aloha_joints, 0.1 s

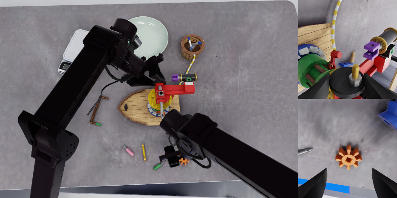R joints 45 101 68 -64 -4 29, 186 -104 55, -17 -4 -98, 27 -96 0, 55. L joints -24 139 135 -74 45 -28, 411 -16 135, -19 -71 -68, 6 -70 72, 39. Camera 148 13 748, 32 0 -95, 0 -100 0
[-0.426, 2.426, 2.354, -1.289, 0.785, -0.482, 0.45, 0.783, 1.765, 1.183, -1.124, -0.064, 0.508, 0.63]

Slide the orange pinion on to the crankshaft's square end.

[-0.426, 2.426, 2.354, -1.289, 0.785, -0.482, 0.00, 0.786, 1.800, 1.108, -1.013, -0.066, 0.511, 0.64]
